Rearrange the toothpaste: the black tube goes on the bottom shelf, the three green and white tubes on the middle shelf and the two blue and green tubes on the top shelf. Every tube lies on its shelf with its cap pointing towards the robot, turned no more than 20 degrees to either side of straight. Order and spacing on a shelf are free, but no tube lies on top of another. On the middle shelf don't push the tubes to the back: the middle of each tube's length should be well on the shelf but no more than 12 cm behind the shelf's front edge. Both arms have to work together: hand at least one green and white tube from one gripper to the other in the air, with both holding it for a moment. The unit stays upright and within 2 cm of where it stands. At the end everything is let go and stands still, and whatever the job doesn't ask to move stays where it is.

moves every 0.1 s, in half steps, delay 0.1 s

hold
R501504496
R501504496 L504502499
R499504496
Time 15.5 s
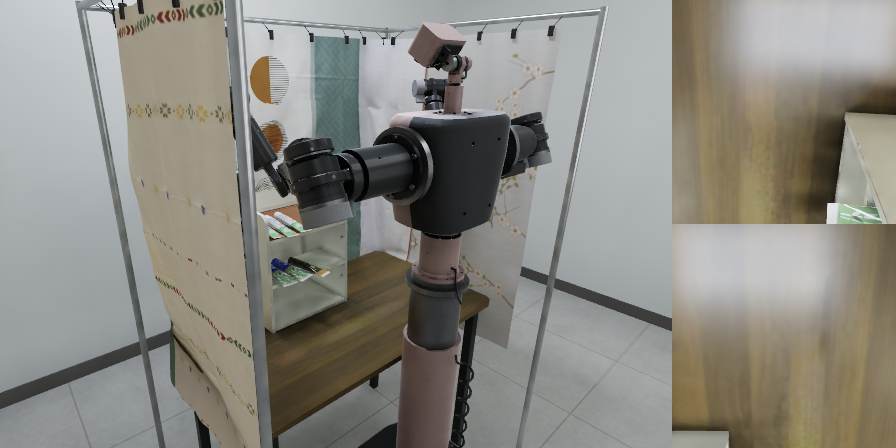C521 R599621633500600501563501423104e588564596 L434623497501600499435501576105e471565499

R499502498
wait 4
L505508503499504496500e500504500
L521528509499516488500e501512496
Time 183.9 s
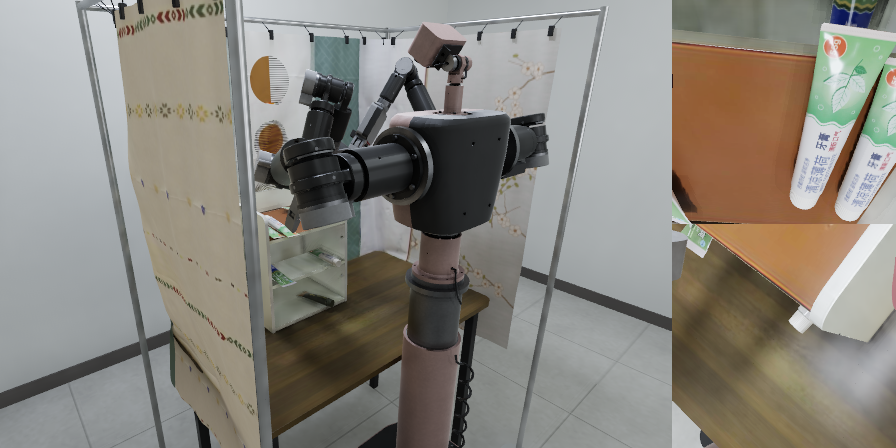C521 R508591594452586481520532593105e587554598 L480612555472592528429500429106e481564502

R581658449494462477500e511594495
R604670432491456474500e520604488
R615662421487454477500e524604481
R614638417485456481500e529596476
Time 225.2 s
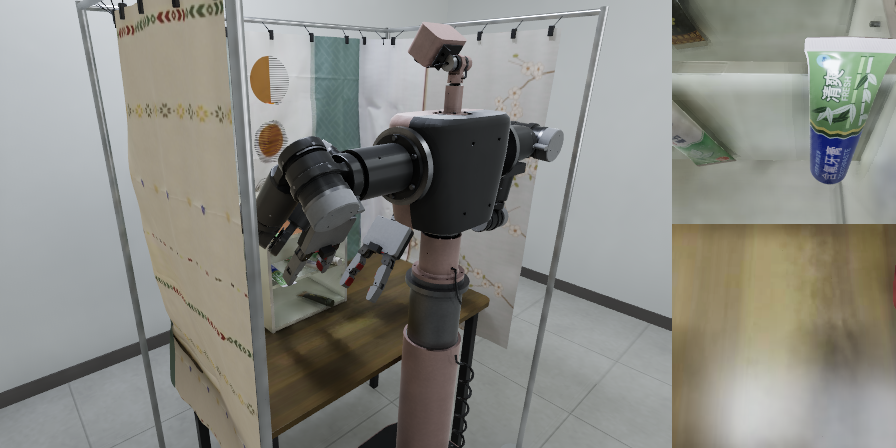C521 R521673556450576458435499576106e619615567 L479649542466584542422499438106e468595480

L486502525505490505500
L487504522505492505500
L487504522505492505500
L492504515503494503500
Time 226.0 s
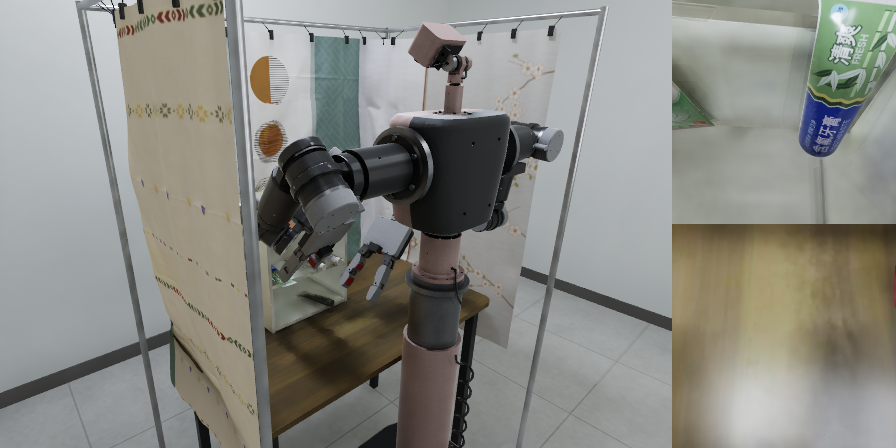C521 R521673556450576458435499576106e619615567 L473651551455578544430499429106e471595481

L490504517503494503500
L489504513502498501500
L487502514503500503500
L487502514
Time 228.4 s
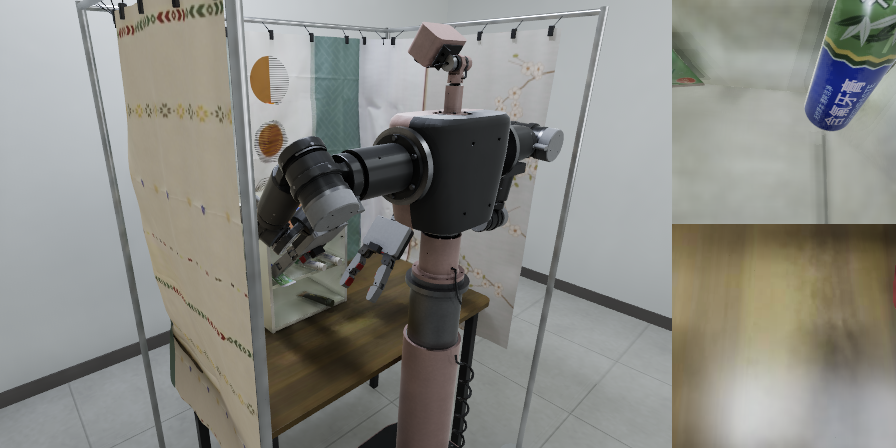C521 R521673556450576458435499576106e619615567 L465652561449572547433500426106e470595481

L497500503
L497500503
hold
hold
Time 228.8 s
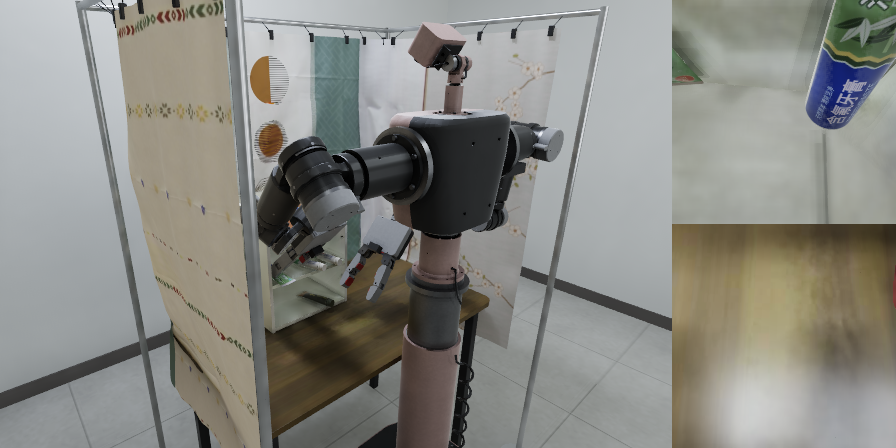C521 R521673556450576458435499576106e619615567 L465652562449572547433500426106e470595481

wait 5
L496504501
L492506500
L494506500
L496506499
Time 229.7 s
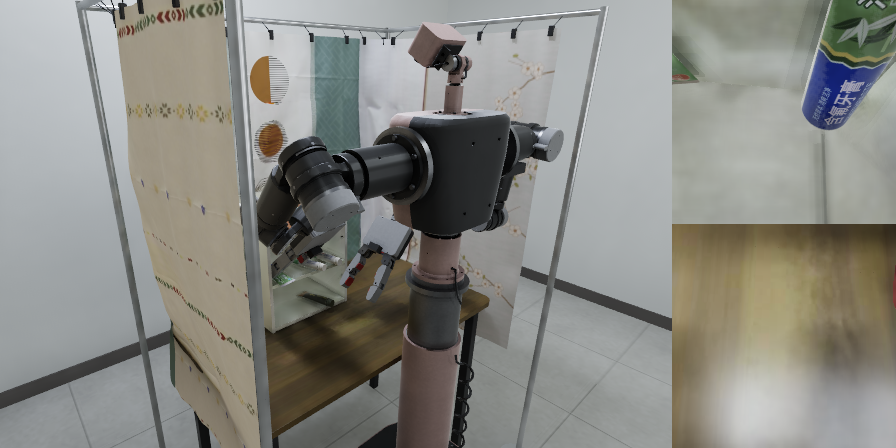C521 R521673556450576458435499576106e619615567 L463652562449572547433500426106e469595481

L496506499
L496504499
L498504501500500500460
L501506502500500500460
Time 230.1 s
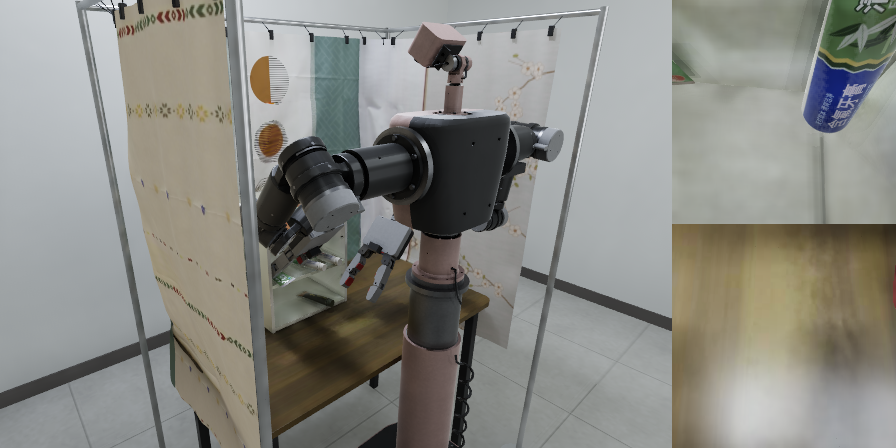C521 R521673556450576458435499576106e619615567 L463653562449572547432500426079e469595480

L501504502500500500514
L501502502
L502502501500500500505
L504502501
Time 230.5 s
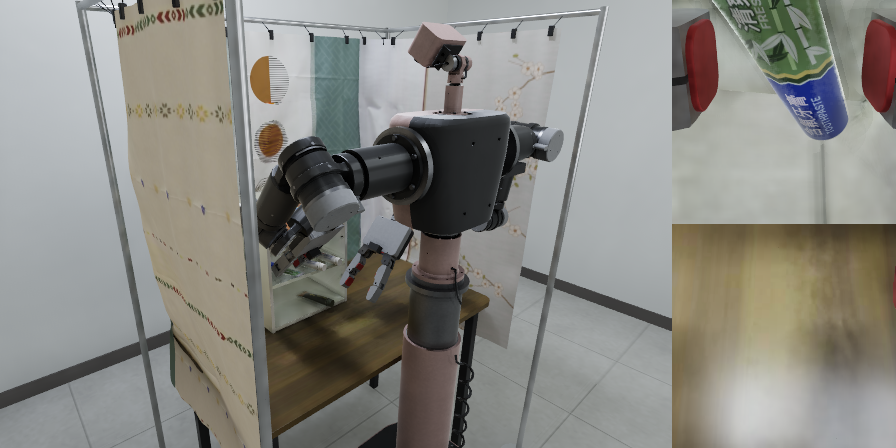C521 R521673556450576458435499576106e619615567 L462654562449572547433500426066e469595480

hold
L500498500500500500540
L500496500500500500540
L502494499500500500515
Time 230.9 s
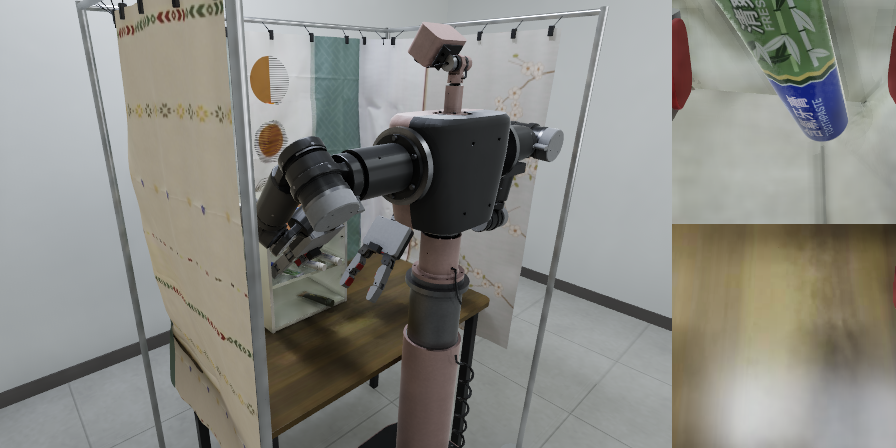C521 R521673556450576458435499576106e619615567 L463654563449572546433500426098e469595480

L502490499
L502492499
L502494499
L501496498
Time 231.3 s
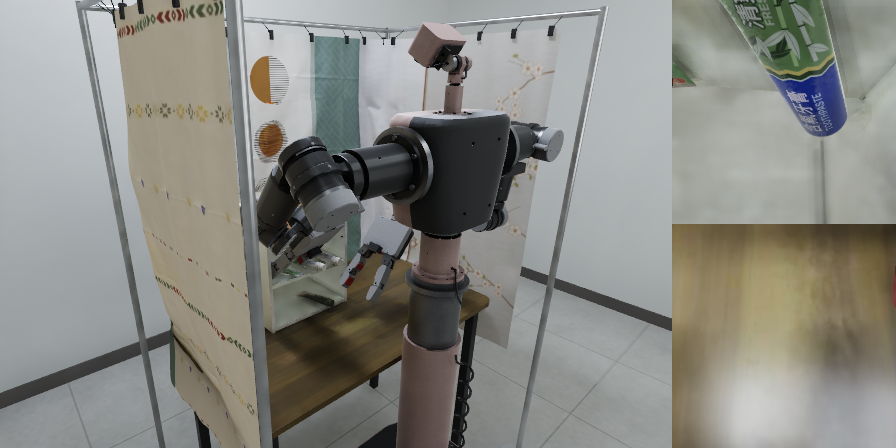C521 R521673556450576458435499576106e619615567 L463653562449572546433500426106e469595480

hold
hold
hold
L500500500500500500460
L500500500500500500460
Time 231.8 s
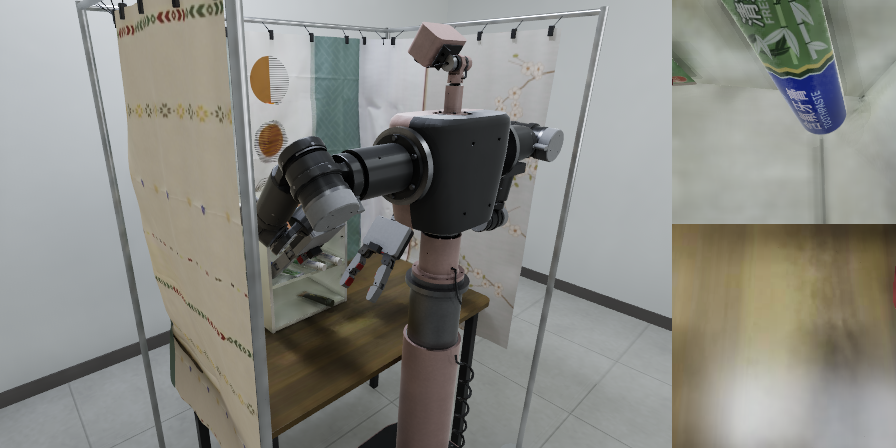C521 R521673556450576458435499576106e619615567 L463653562449572546433500426080e469595481

L492502508500496500512
L485506514501490502500
L489504511501492502500
L492502510500494500500
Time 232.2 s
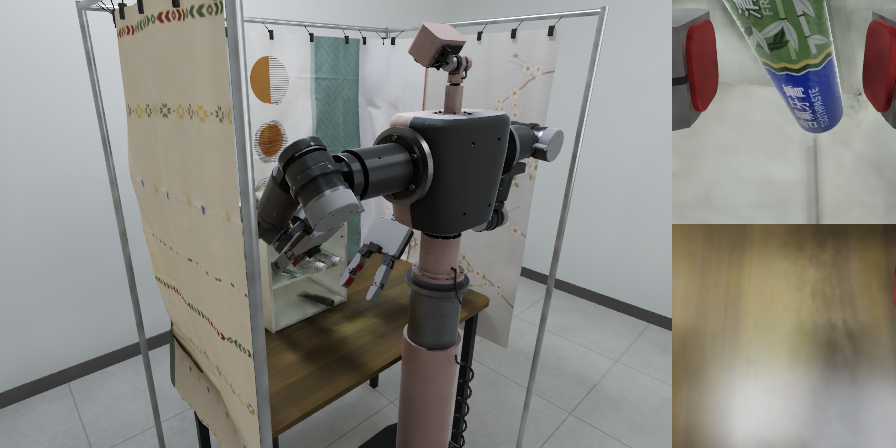C521 R521673556450576458435499576106e619615567 L461653564446572544436499424066e471595482

L489504511502492499500
L489504511502492499500
L490506509500494500500
L490506509501494502500
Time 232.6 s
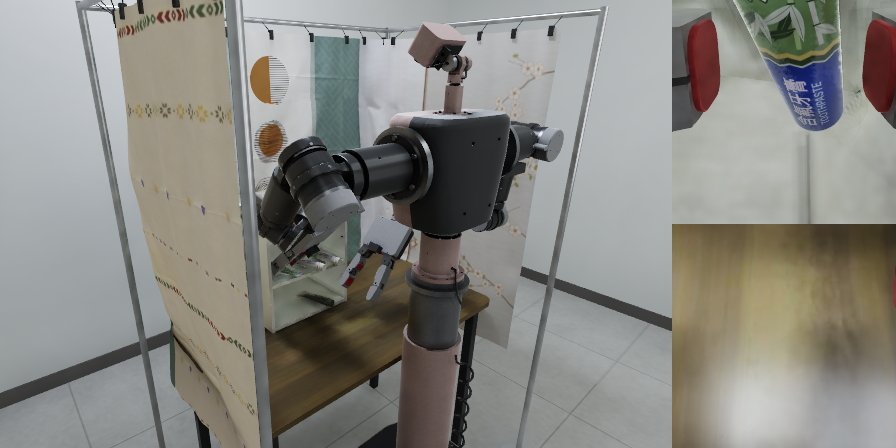C521 R521673556450576458435499576106e619615567 L459654566444572542439500420067e473594483

L493506506
L499508502500498500505
L500510500
L500510500
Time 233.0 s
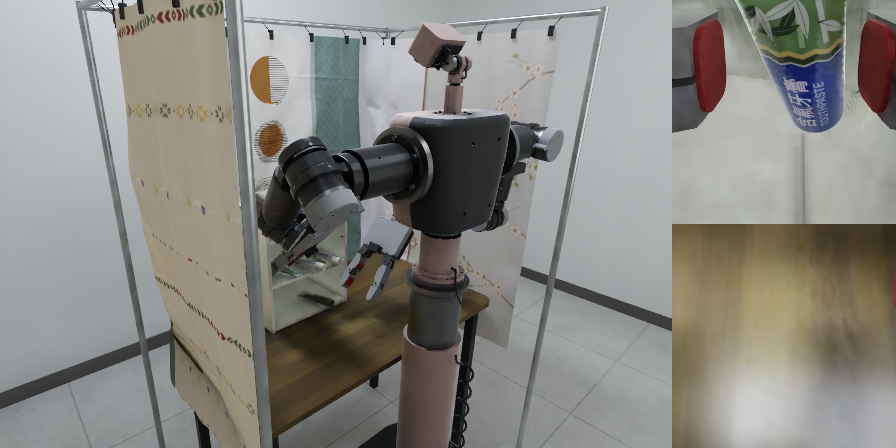C521 R521673556450576458435499576106e619615567 L458655567443571541442500419065e475594484

L500506500
L500504500
L500504500
L500504500
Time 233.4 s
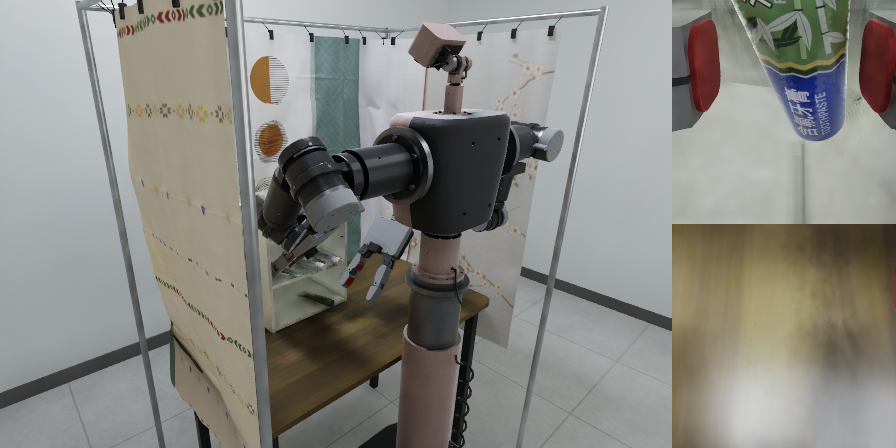C521 R521673556450576458435499576106e619615567 L458656567443571541442500419066e475595484

L497502497500500500495
L496502495500500500490
L496502495
L496502495
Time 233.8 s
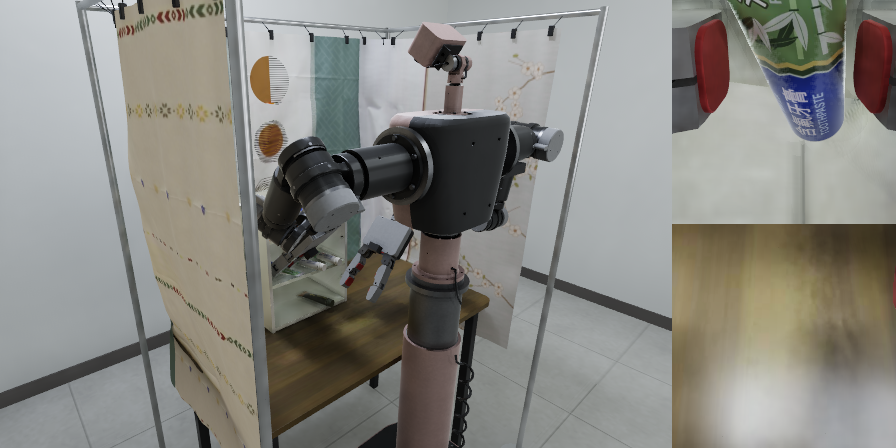C521 R521673556450576458435499576106e619615567 L458656567443571541442500419058e475595483

L497500497
L497500497500500500505
L499500496
L496500495
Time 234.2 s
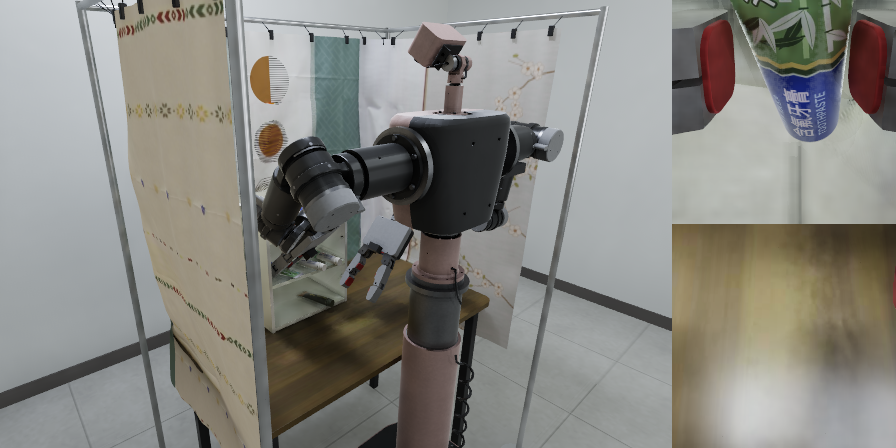C521 R521673556450576458435499576106e619615567 L457656566443571541442500419056e474595483

L497502497
L497502497
L499500496500500500505
L499500498500500500480
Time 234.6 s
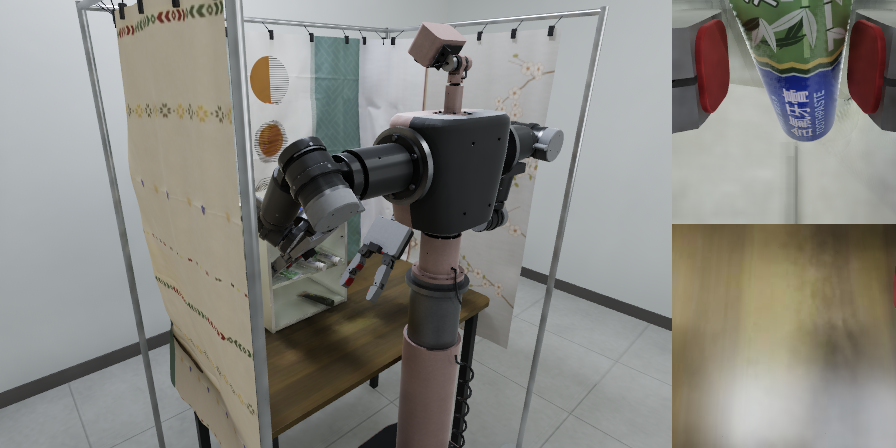C521 R521673556450576458435499576106e619615567 L456657566443571541442500419057e473595482

L500502500500500500482
L500504500500500500507
L499504498
L500504500500500500507
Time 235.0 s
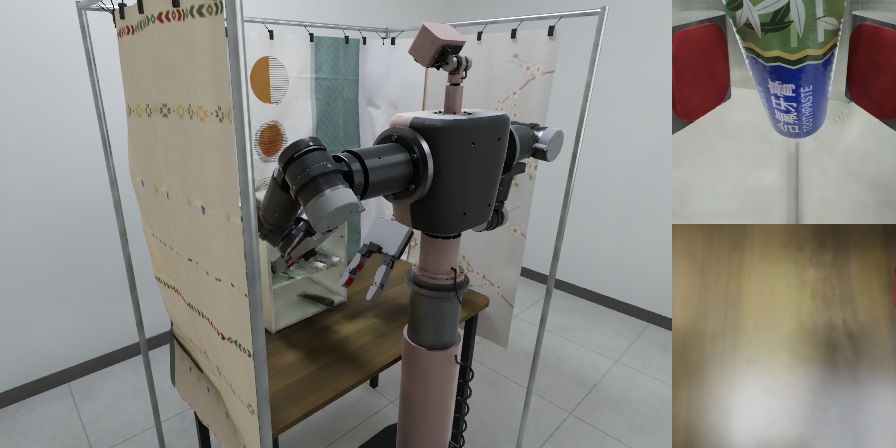C521 R521673556450576458435499576106e619615567 L457657566443571542441500419037e473595482

hold
L499502498500500500508
hold
hold
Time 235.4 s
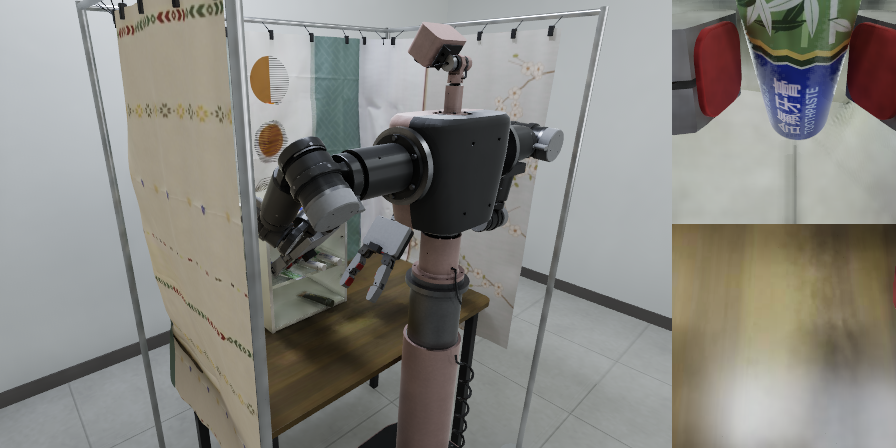C521 R521673556450576458435499576106e619615567 L456657565443571542441500419037e473596482

L500502500500500500505
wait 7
L500496500
L500492500
L503482497
L507476496
L504482499
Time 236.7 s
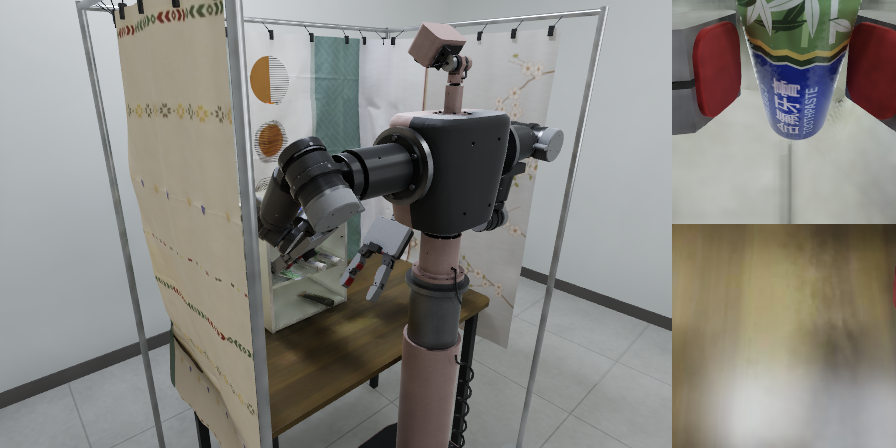C521 R521673556450576458435499576106e619615567 L457656564442571541442500419037e473595482

L507484496
L514482490
L518480489
L514484492
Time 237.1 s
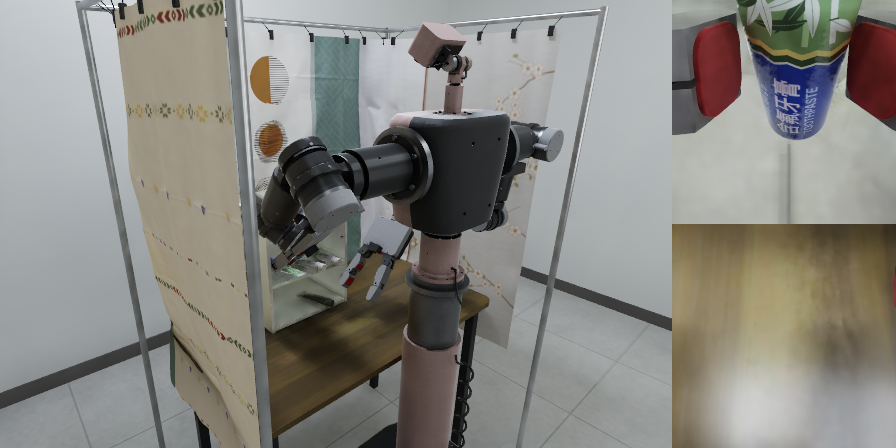C521 R521673556450576458435499576106e619615567 L459652563443571541442500418037e473594483

L506492498
hold
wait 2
L506500498498502499500e498500501
L521502492492510494500e494500500
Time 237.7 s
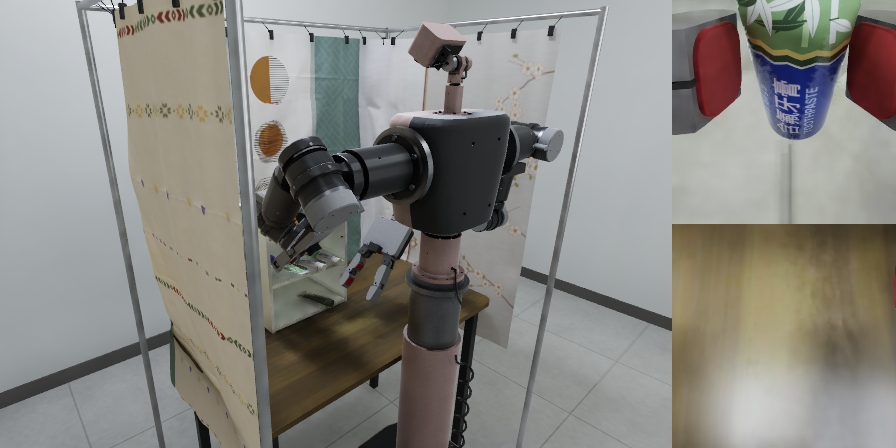C521 R521673556450576458435499576106e619615567 L460651562443571541442500419037e474594484

L539502485485522492500e486500495
L555496483483534490500e482500495
L566488478480544489500e477500492
L570480475481550491500e477498492
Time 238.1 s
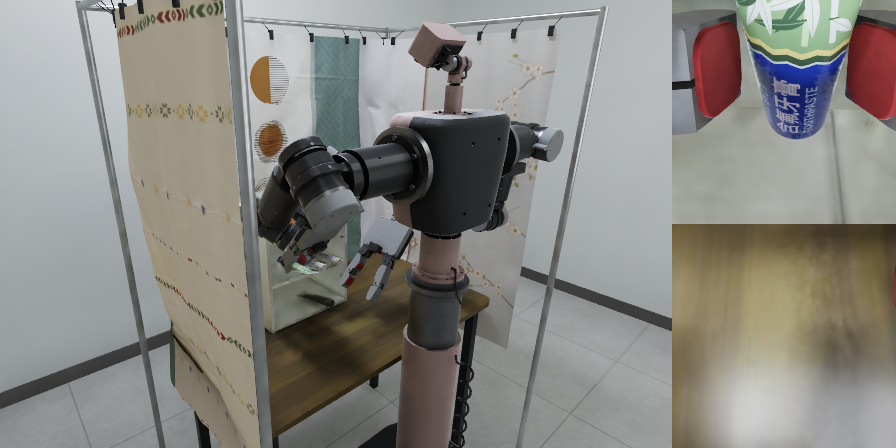C521 R521673556450576458435499576106e619615567 L471650559457579543426495433037e471594483

L565470474486554495500e475498490
L559464472490558501500e474498488
L548462472493556504500e475496490
L537466475497548505500e479496491
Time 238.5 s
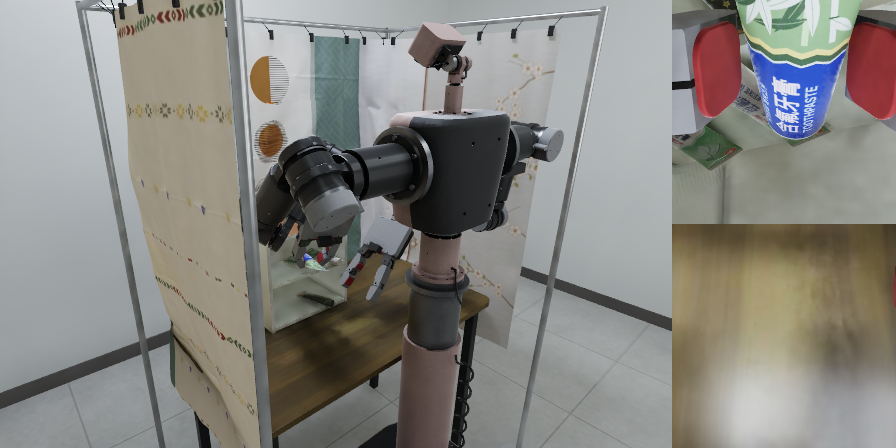C521 R521673556450576458435499576106e619615567 L485644553477585547405491470037e466593481

L523474479500536506500e484498494
L511484487500520506500e491498498
L503494495499508502500e498498501
hold
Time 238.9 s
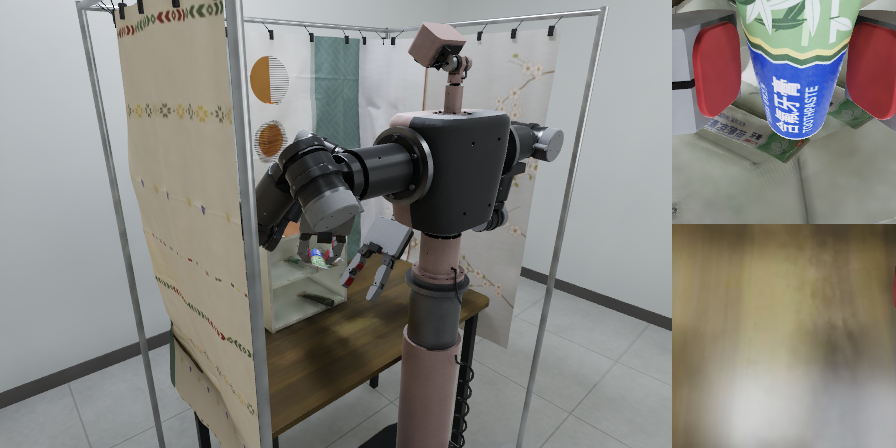C521 R521673556450576458435499576106e619615567 L489640549485585550401487493037e463592480

hold
hold
hold
L502500501e502504499
L510504499499504498500e507510496
